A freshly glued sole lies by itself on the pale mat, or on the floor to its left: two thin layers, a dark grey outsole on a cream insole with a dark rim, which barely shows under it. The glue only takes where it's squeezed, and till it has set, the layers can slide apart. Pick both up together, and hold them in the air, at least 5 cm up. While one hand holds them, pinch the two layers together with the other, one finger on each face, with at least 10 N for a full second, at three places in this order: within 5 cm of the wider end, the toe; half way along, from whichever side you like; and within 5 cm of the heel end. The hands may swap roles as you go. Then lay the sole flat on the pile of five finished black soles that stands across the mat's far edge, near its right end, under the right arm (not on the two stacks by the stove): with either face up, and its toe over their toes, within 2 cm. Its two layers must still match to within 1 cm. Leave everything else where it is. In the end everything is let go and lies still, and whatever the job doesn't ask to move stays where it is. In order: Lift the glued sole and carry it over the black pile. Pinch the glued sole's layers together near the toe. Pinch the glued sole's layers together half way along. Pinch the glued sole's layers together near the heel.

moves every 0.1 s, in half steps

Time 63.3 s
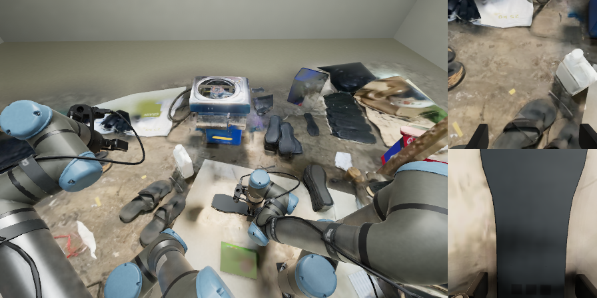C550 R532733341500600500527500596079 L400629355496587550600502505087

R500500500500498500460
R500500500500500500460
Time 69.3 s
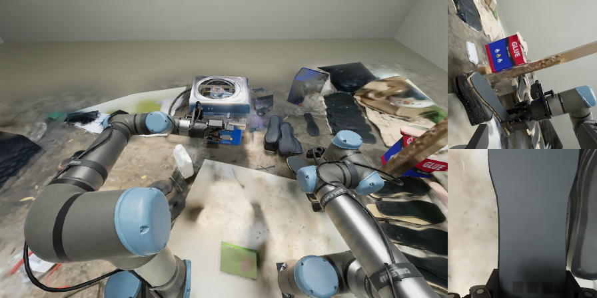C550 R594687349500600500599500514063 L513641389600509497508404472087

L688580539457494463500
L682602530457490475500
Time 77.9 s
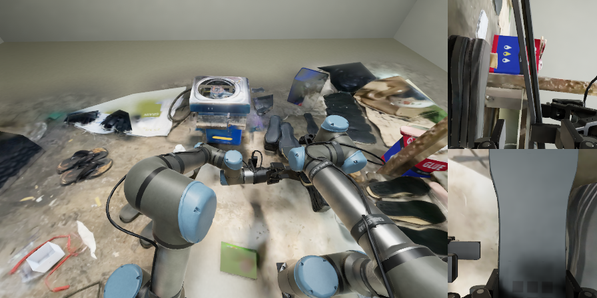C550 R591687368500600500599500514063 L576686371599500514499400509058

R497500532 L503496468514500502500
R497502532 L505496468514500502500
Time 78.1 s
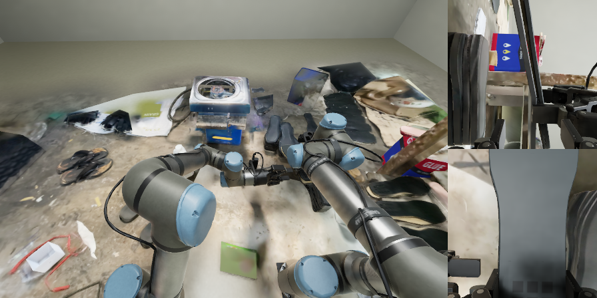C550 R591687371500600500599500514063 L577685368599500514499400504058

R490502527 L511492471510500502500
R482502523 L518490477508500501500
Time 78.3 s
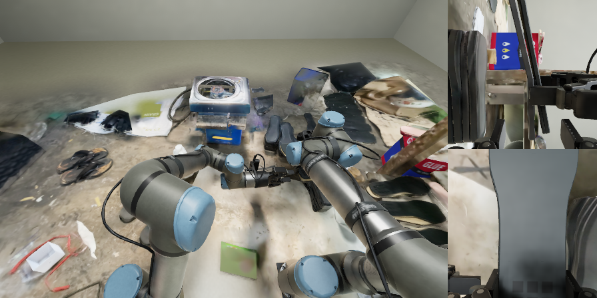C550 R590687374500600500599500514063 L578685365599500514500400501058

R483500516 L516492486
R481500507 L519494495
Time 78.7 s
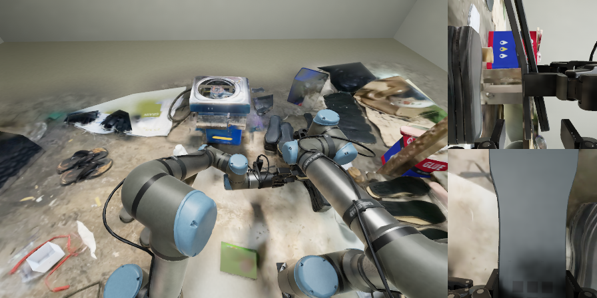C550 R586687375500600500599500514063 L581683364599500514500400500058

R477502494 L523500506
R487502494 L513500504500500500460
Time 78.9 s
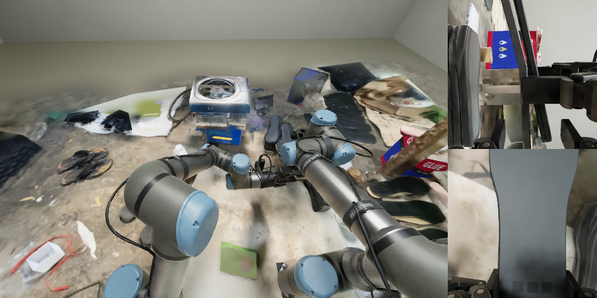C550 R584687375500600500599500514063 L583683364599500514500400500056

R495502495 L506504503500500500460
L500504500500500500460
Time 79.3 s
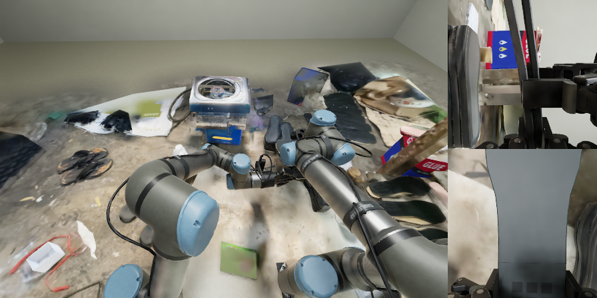C550 R584687375500600500599500514064 L584683364599500513500400500015

L500502502500500500485
L500502502500498500486
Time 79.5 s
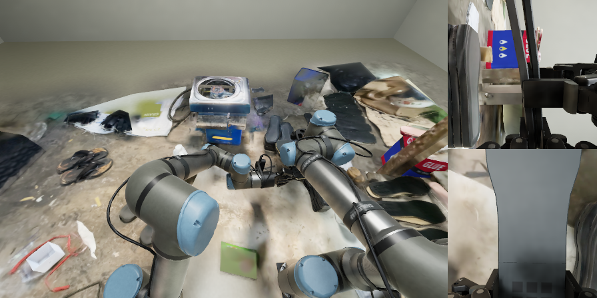C550 R584687375500600500599500514064 L584683364599500513500400500013

L500502502500498500486
L500500502500498500487
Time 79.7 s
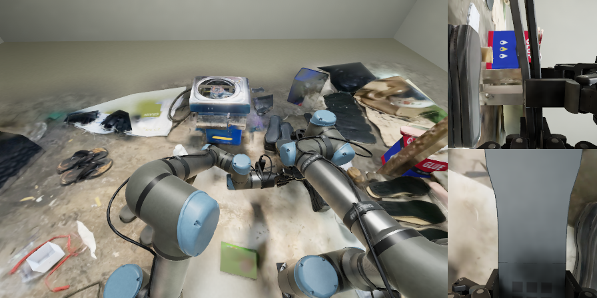C550 R584687375500600500599500514064 L584683364599500514500400500013

hold
hold
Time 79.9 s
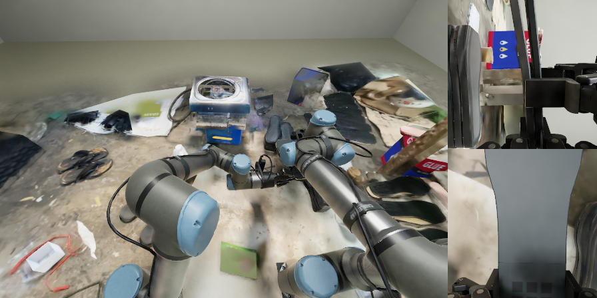C550 R584687375500600500599500514064 L584684364599500514500400500013

hold
hold
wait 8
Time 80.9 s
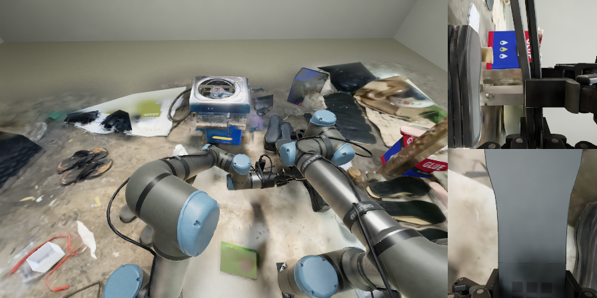C550 R584687375500600500599500514064 L584684364599500514500400500013

R502500498 L500498502500500500540
L498498502500500500540
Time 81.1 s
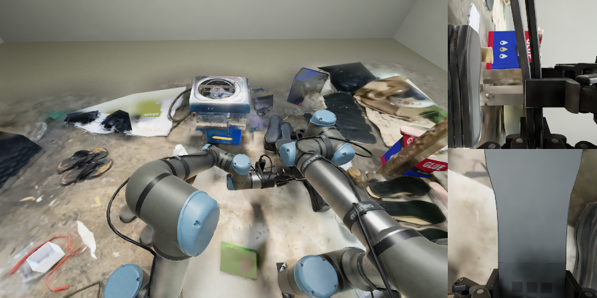C550 R584687375500600500599500514063 L584683364599500514500400500019

R510492500 L490490500500500500540
R516482503 L484482497500500500540
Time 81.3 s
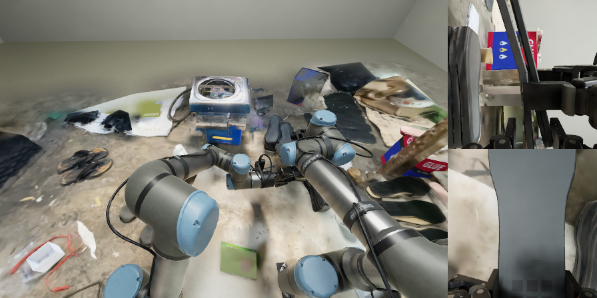C550 R585687374500600500599500514063 L583683364599500514500400500043

R521472506 L478476496500500500529
R521470506 L480476497500500500517
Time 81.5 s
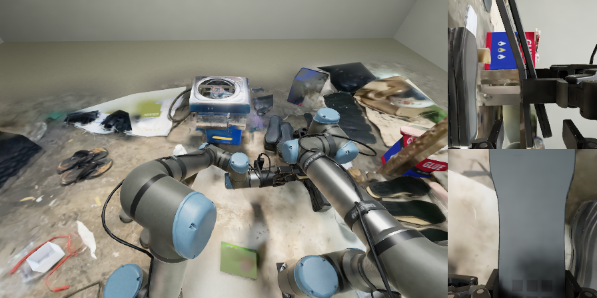C550 R586684375500600500599500514063 L581680364599500514500400499063

R521470506 L478476496498500500505
R522470504 L481476495
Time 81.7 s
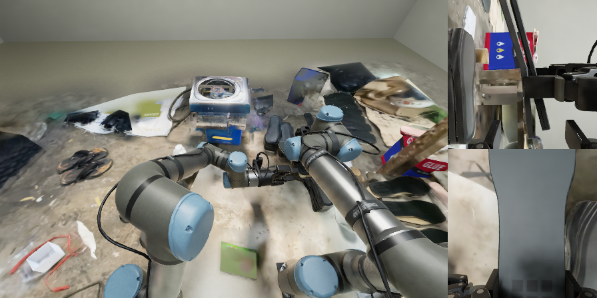C550 R588682375500600500599500514063 L579678364599500514500400500066

R515478505 L484482497
R510488504 L492490499
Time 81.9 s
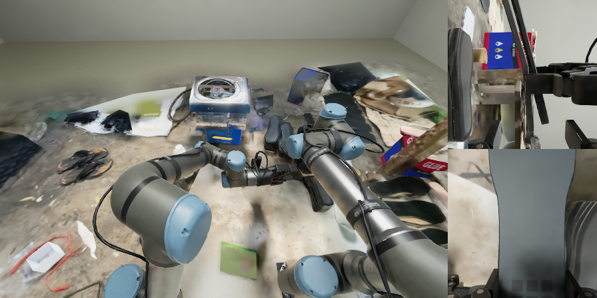C550 R590680375500600500599500514063 L578677364599500514500400500066

R502496502 L496498499
hold
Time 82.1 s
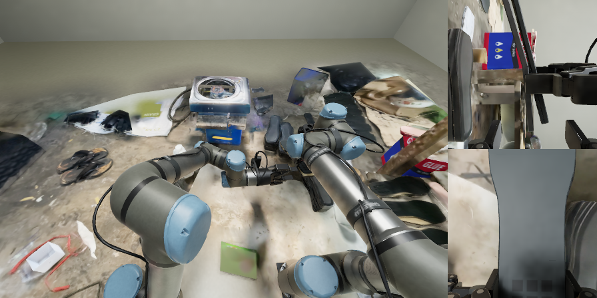C550 R590680375500600500599500514063 L578677364599500514500400500066

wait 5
R509504495506502501490
R516510488512504502490
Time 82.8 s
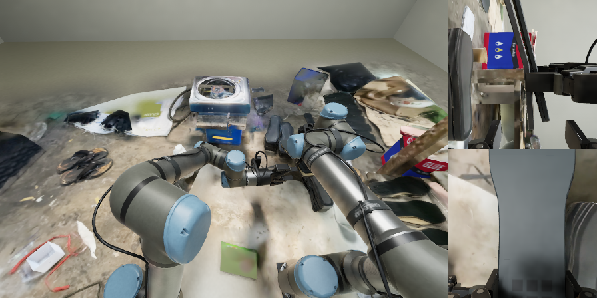C550 R590680375500600502599500513063 L578677364599500514500400500066

R523516483516504503490
R521516481516504503490
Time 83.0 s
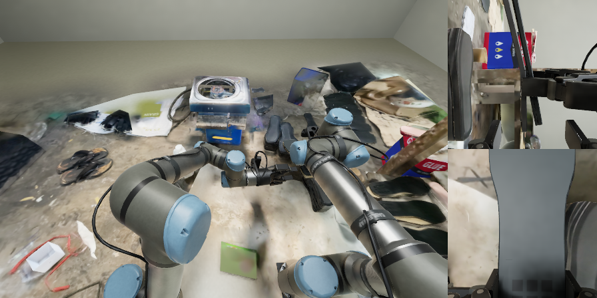C550 R592681374499600507599500512063 L578677364599500514500400500066

R523516481514504502490
R521516481516504503490
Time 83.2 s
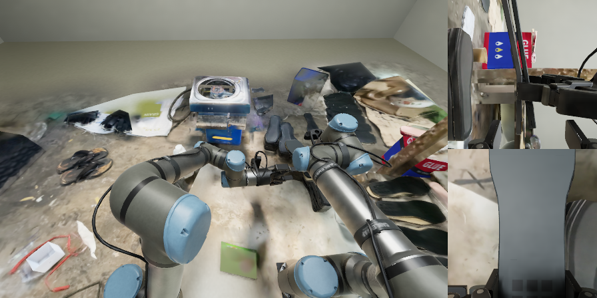C550 R594683372499599512599500511063 L578677364599500514500400500066

R521518483516504503490
R521516483516504501490
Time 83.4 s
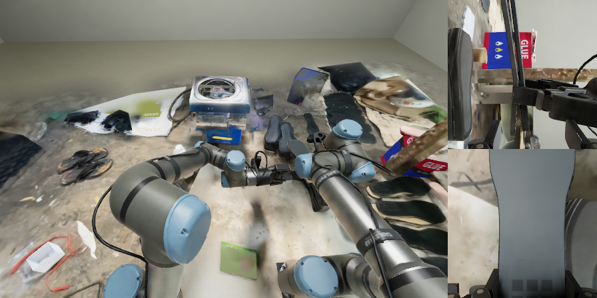C550 R596684371498599517600500510063 L578677364599500514500400500066

R523516483512504500490
R523516481508504499490
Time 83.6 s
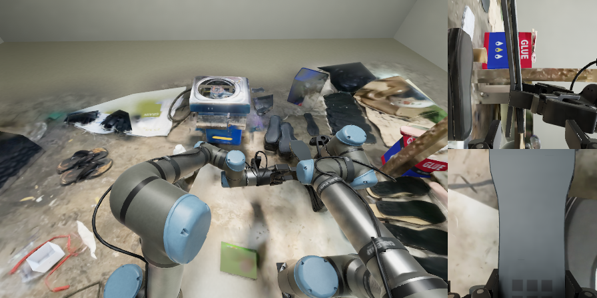C550 R598685369499598520600500508063 L578677364599500514500400500066

R521518481
R521518481500504500490
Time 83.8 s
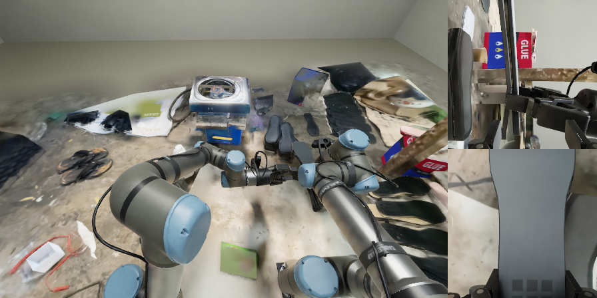C550 R600687367499598521600500507063 L578677364599500514500400500066

R521518481
R521518481500504502490
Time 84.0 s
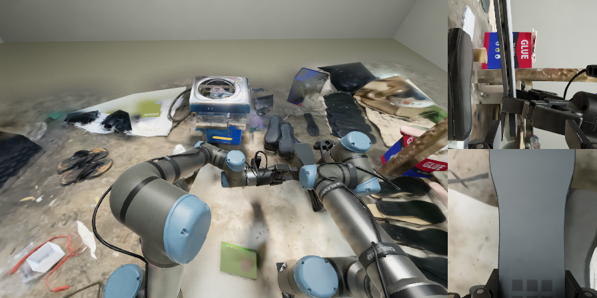C550 R602688366499598521600500506063 L578677364599500514500400500066

R521518481
R521518481500504500490
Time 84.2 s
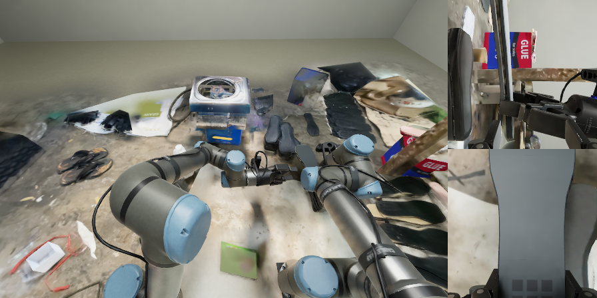C550 R604690364499598521600500505063 L578677364599500514500400500066

R521518481
R521518481500506500490
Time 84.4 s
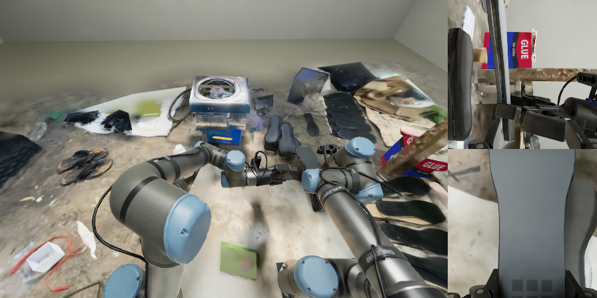C550 R606691363499598521600500504063 L578677364599500514500400500066

R521518481
R521520481
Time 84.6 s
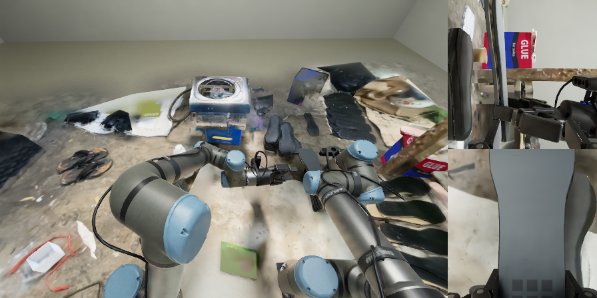C550 R608693361499598521600500502063 L578677364599500514500400500066

R521520483500504500490
R521520483
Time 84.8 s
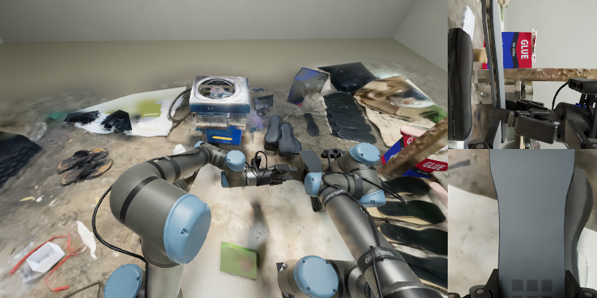C550 R610694360500598521600500501063 L578677364599500514500400500066

R519520483
R519522481500504500490
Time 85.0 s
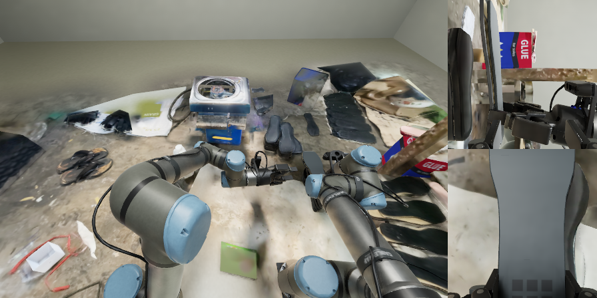C550 R612696358500598521600500500063 L578677364599500514500400500066

R519522481
R519522481500504500490
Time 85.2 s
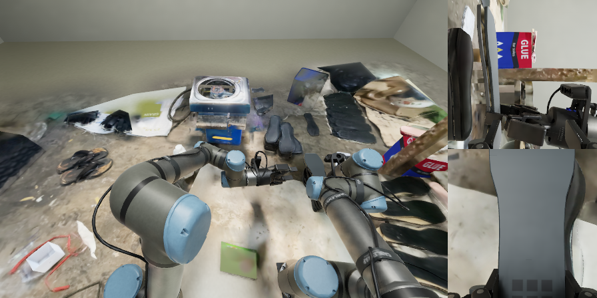C550 R614698357500598522600500499063 L578677364599500514500400500066

R521522483500504500490
R519522483
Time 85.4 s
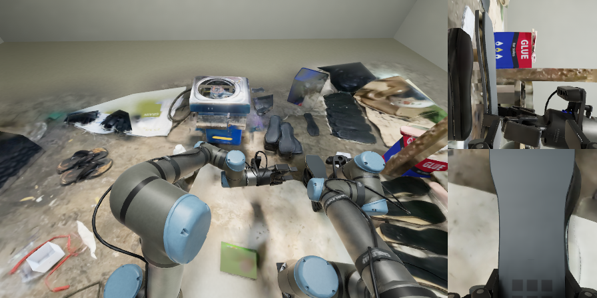C550 R615699355501598522600500498063 L578677364599500514500400500066

R519524485
R517524484498502500490
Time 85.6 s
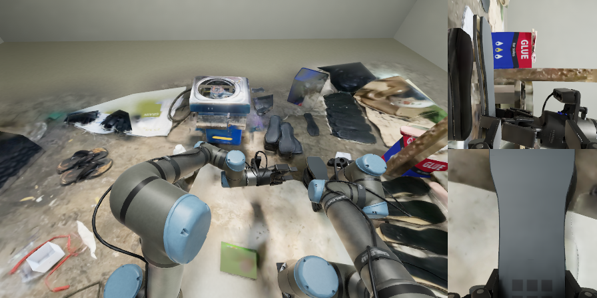C550 R617701354501598522600500497063 L578677364599500514500400500066

R517526484498504500490
R517526484
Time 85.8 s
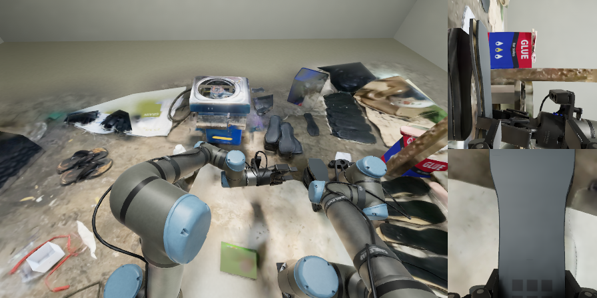C550 R619703353501598521600500496063 L578677364599500514500400500066

R514530488
R510532489500502500490
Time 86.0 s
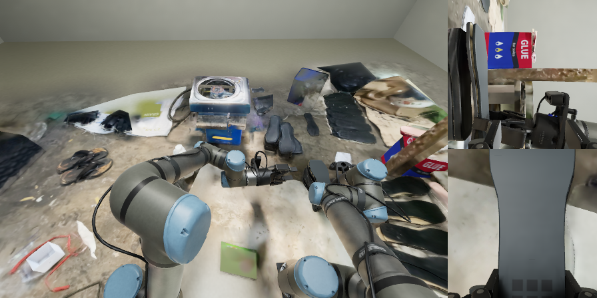C550 R620706352501598521600500495063 L578677364599500514500400500066

R503528492492502501490
R501520494484502501490
